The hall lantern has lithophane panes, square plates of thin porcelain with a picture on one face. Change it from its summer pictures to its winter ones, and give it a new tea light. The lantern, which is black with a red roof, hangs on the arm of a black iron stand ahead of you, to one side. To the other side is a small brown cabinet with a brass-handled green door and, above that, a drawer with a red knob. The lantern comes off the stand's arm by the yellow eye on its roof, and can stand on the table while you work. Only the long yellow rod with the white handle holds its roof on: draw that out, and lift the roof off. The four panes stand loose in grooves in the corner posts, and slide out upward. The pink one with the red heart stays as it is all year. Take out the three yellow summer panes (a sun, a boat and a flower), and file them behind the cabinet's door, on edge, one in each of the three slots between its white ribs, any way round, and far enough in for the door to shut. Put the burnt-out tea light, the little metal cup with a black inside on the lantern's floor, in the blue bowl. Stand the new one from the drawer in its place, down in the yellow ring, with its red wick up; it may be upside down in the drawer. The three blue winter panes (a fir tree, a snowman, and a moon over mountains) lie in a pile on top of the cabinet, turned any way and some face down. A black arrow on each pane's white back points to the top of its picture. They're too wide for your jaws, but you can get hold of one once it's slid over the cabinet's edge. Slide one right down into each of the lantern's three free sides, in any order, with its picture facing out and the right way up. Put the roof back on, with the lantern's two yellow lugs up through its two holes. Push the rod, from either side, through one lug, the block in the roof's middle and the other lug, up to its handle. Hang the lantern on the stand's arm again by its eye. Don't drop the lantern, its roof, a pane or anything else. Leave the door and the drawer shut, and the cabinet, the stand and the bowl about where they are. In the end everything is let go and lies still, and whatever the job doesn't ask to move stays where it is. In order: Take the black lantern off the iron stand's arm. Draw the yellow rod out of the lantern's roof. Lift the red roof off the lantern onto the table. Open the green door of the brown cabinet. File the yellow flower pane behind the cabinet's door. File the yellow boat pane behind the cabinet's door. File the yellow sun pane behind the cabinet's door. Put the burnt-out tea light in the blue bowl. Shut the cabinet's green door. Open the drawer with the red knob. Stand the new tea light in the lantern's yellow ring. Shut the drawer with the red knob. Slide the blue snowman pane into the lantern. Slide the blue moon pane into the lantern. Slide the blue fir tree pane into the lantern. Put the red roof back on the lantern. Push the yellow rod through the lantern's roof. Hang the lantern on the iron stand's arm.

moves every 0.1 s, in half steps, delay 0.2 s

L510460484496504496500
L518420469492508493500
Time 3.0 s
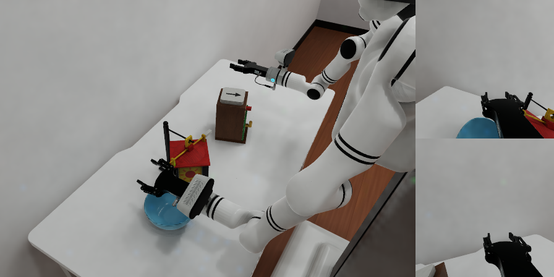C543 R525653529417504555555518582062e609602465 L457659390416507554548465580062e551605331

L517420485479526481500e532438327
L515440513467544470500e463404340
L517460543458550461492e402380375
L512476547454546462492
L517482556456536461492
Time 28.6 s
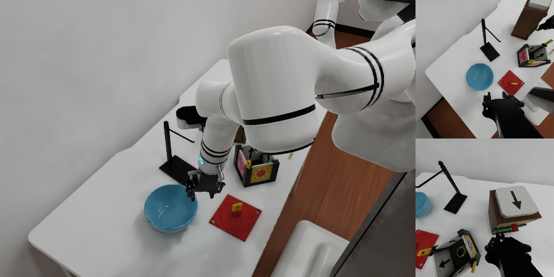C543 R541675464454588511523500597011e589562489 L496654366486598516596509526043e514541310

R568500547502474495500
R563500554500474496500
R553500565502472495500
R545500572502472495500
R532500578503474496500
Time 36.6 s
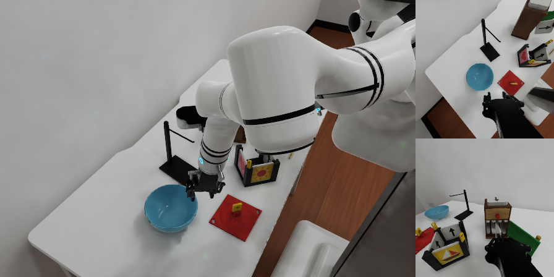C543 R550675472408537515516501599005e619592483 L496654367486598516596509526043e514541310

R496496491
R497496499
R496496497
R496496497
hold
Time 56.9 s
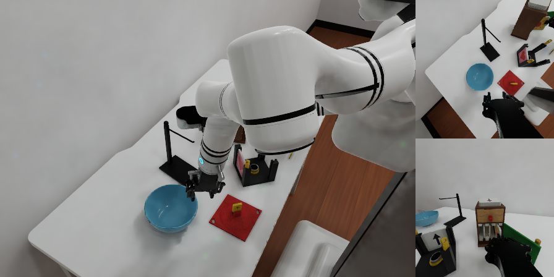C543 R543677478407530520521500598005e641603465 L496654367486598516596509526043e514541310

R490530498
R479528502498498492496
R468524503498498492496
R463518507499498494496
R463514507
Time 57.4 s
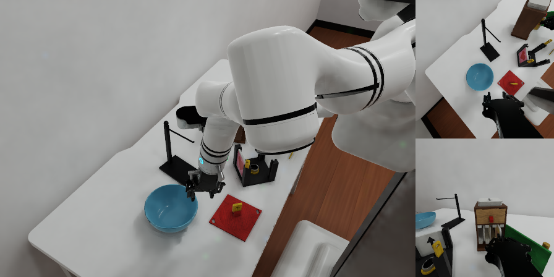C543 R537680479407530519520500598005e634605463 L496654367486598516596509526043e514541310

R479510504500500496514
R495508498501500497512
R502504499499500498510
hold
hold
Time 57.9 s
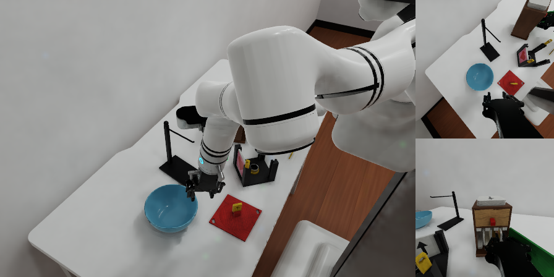C543 R533681480407532519520500598015e630606463 L496654367486598516596509526043e514541310

R504502503
hold
R521502498
R538502495
R534504483500500500513
R518500473500500500513
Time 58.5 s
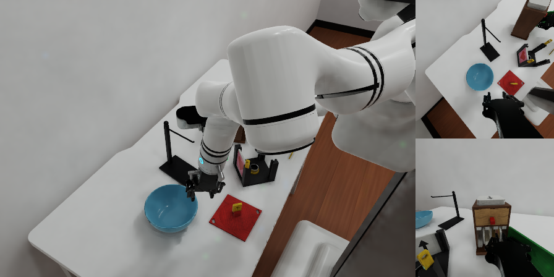C543 R538682479407533519520499598018e632606463 L496654367486598516596509526043e514541310

R501498462498500501525
R493500459498500501518
R481500476498500501511
R472498494
R469498504
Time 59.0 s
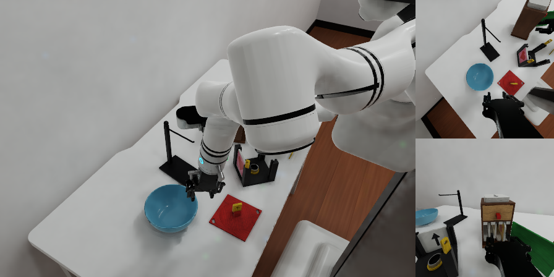C543 R537682473407532519520499598044e634606461 L496654367486598516596509526043e514541310

R469500504
R480500501
R492498497
R498500496
R498500496
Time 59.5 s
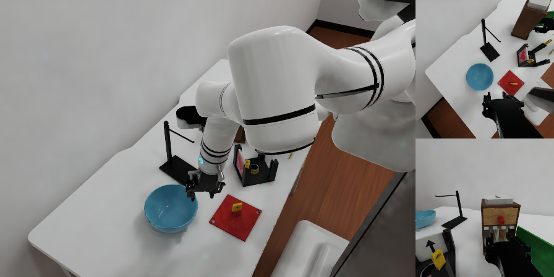C543 R533682474407532519520499598044e632606461 L496654367486598516596509526043e513542313

R498500496
R498500496
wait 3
R530496496 L534508546493528495500
R560494495502500499500 L567516590488556490500
R564464502494486505500 L587518620489568487500
R546432506484474513500 L585520612489566487500
R529408541483458506489 L587520607490566489500
R520402557482444496489 L588518604494566492500
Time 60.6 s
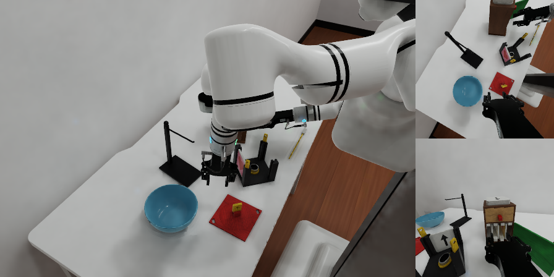C543 R542674472405529508511508599044e638599470 L510657385499600510599503483043e507548330

R530414588493444477489 L590520600494568492500
R545434589502446463495 L591522598495568494500
R543454581510456453500 L587530598496572497500
R532464573519462448500 L584536597498578501500
R527474558527468446500 L565546595499584512500
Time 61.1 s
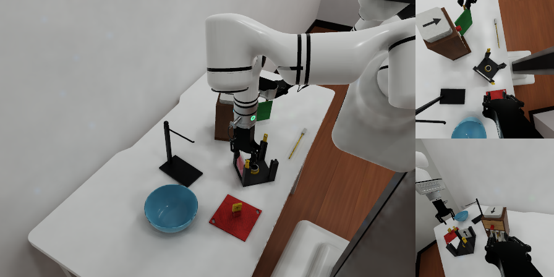C543 R553658488425554462471526592031e629567498 L531664412507600502565497424043e511557363

R525480559535474449500 L549554594500588518500
R522496545547480459500e448384499 L528536555499552512500
R520512539557482467500 L516512519500514504500e520522517
R510542520545488478500 Le502514495
R490560512531492487500 L501502497
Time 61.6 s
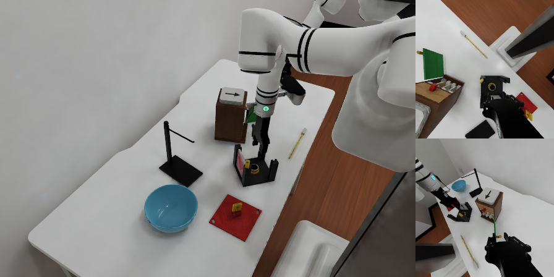C543 R561659498459587475463509592031e615543503 L539671426499600500525501403043e521563382

R494546496514496493500 L504502498
R499516489
hold
hold
hold
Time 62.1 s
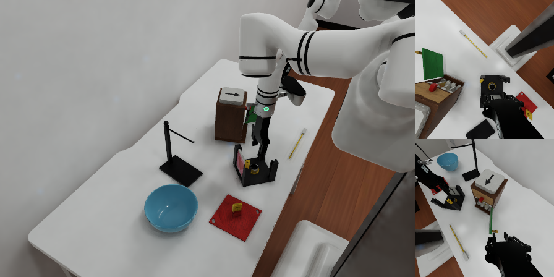C543 R559666500464592486460499592031e609540502 L539671426499600500525500403043e522566382

L504526498
L505554497499502498500
L506566495
L505562497
L504558500
L502556499
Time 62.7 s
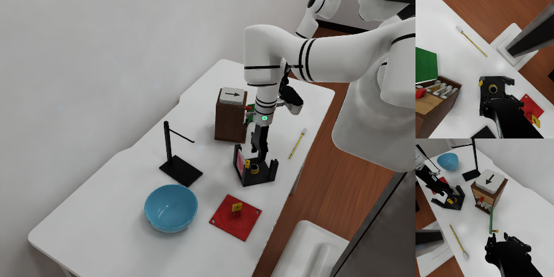C543 R559666499464592486460499592031e609541502 L540682426500600500524500403043e525572382

L502548499
L501540497
L500526500e515526495
L497514499e510518493
L499506498500498500476
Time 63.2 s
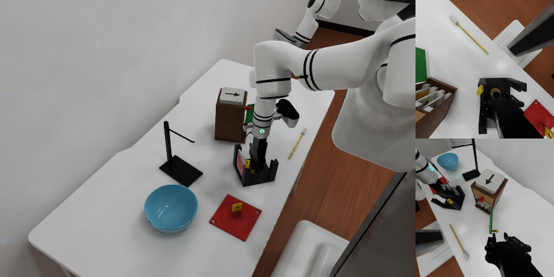C543 R559666500464592486460498592031e609540502 L539693426500600500524500403043e530578383

L498502496500500500476
L499500498500500500484
L500500500500500500491
L500500500500500500491
L500500500500500500491
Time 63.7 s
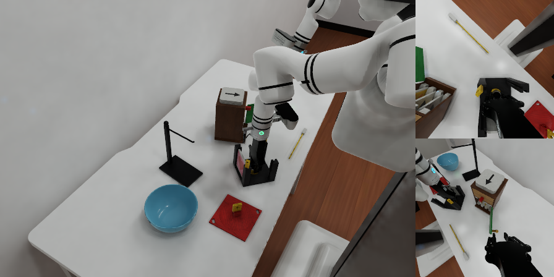C543 R559666500464592486460498592031e609540502 L539694426500600500525500403029e530579382

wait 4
L494478501
L490456503501500502490
L488418504
L493392504
L487380500
L481380494
L445412465500500504490
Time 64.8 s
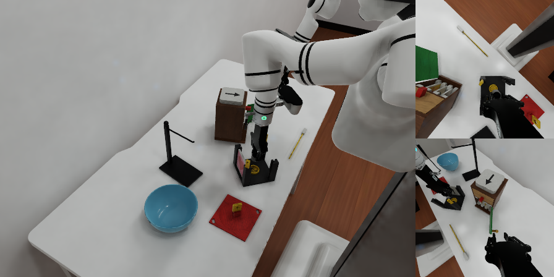C543 R559666500464592486460498592031e609540502 L539674426500600500525500403029e521570379

L412442439
L389478417499496507490
L389496412501496506490
L391514411501498506490
L388520415501496506490
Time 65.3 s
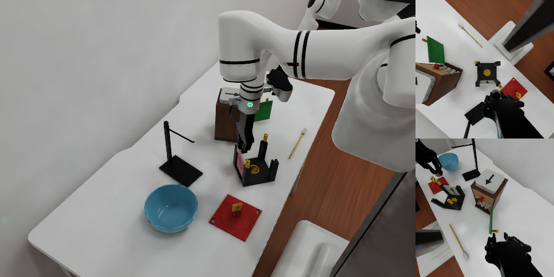C543 R559666500464592486460498592031e609540502 L518661410496600501524502403029e510559362

L391520416501496506490
L390516419502496508490
L387514418502496508490
L390512419504496507490
L395518420504496507490
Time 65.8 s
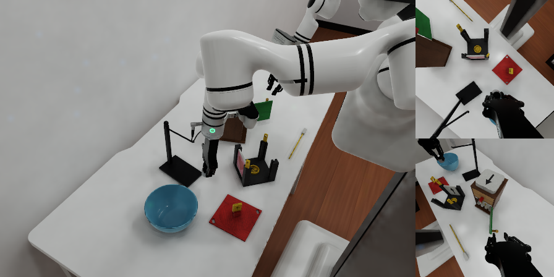C543 R559666500464592486460498592031e609540502 L494665393491600503523505403029e506558345

L403522426504496507490
L438554453502496504490
L471584479
L502598499
L508594503
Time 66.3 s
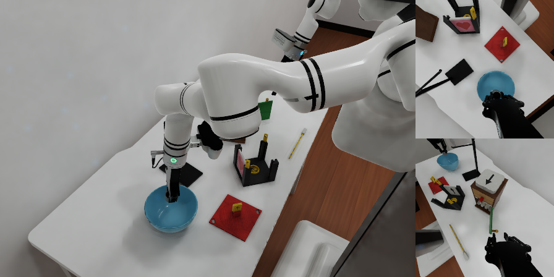C543 R559666500464592486460498592031e609540502 L474678379486599505523508403029e508564337

L505570502502500499490
L506552499
L501530497
L500518500500498500490
L498508501501498502516
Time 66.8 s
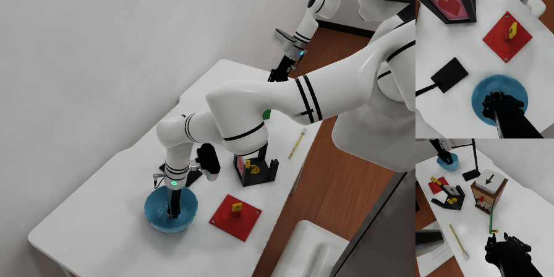C543 R559666500464592486460498592031e609540502 L474691379486599505523509403029e511574342

L500504500500498500516
L502502499500500500512
hold
hold
hold
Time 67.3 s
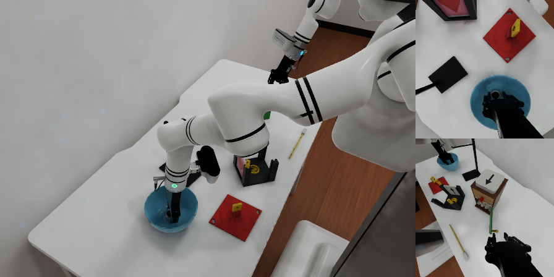C543 R559666500464592486460498592031e609540502 L474692379486599506524509403043e512575342

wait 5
L496460497
L491422496
L484402495
L487400497
L497404504
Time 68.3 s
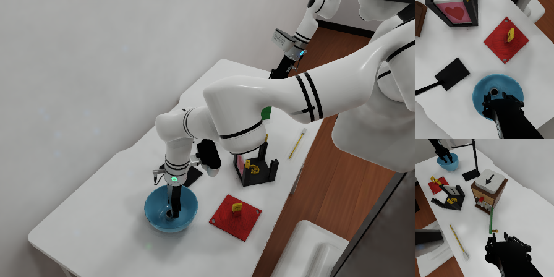C543 R559666500464592486460498592031e609540502 L474679378486599505524509403043e509566337

L503408505
L500444504
L496478502
hold
hold
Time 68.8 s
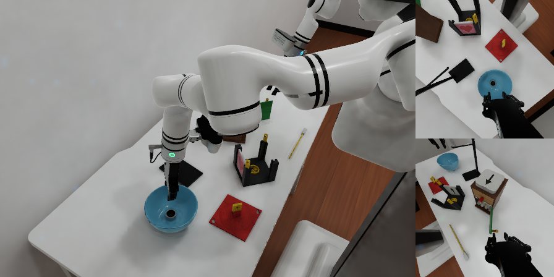C543 R559666500464592486460498592031e608542502 L474665378486599506524509403043e506556333

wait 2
R491522491497498499495
R483544484496498497495
R484548481497498499493
R487540484497500499495
R493524495
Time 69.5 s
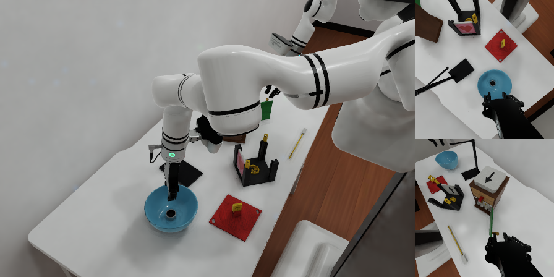C543 R557672498465592485459499591025e606545501 L474665378486599506524509403043e506556333

R495512498
R497506499500500500495
R499504498500500500495
R501502497500500500490
R499502498500500500491
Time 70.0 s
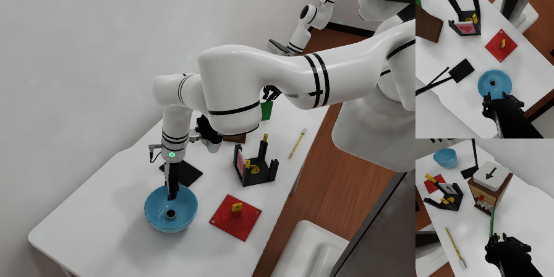C543 R556675498465592485459500591019e605550501 L474665379486599506524509403043e506556333

R499500498500500500492
R500500500500500500494
R500500500500500500495
R500500500500500500495
R500500500500500500495
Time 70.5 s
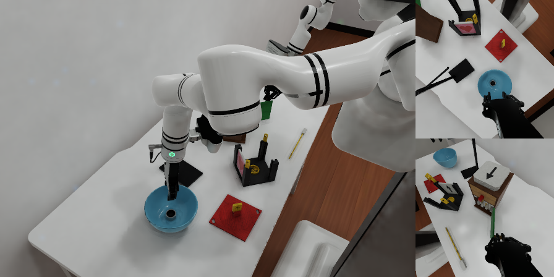C543 R556675498465592485459500591011e605550501 L474665379486599506524509403043e506556333

R500500500500500500505
hold
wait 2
R508500485501508502500
R515500468499518503500
R519500444496526502500
